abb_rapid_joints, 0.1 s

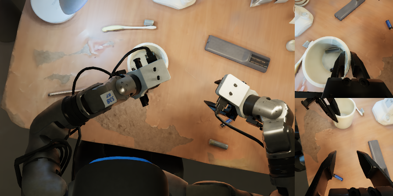R joints 11 -64 -14 -23 28 29 58, 203 -212 100, 32 56 -77, 86 -51 -1, 50. L joints -49 19 -44 -15 -36 72 -2, 246 -82 59, 25 -64 -73, -93 -38 1, 12. Camera 151 3 852, 5 -7 -100, -1 -100 7
T_ROB_R: MoveAbsJ [10.7,-64.1,-14.4,-22.6,27.9,29.1,58.3], vmax, fine, tool0;
T_ROB_R: g_MoveTo 50.1;
T_ROB_L: MoveAbsJ [-48.5,18.8,-43.7,-15.1,-36.4,72.4,-1.9], vmax, fine, tool0;
T_ROB_L: g_MoveTo 11.8;

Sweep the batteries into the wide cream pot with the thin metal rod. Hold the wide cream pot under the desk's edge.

T_ROB_R: MoveAbsJ [10.9,-64.2,-14.5,-22.5,27.9,29.1,58.3], vmax, fine, tool0;
T_ROB_R: g_MoveTo 50.4;
T_ROB_L: MoveAbsJ [-49.0,18.6,-44.9,-14.1,-35.8,72.2,-1.8], vmax, fine, tool0;
T_ROB_L: g_MoveTo 0.0;
